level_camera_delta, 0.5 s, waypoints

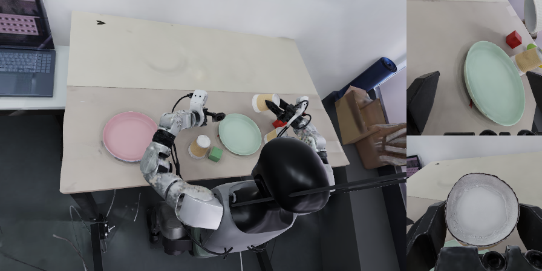R 454 632 529, -63 15 76, 76 28 58, 56. L 255 705 483, 77 39 51, 62 -63 -46, 82. Camera 806, 26 85 46, 96 -29 0

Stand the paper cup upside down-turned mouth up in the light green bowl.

R393448440538467553497 L451420448524493430501
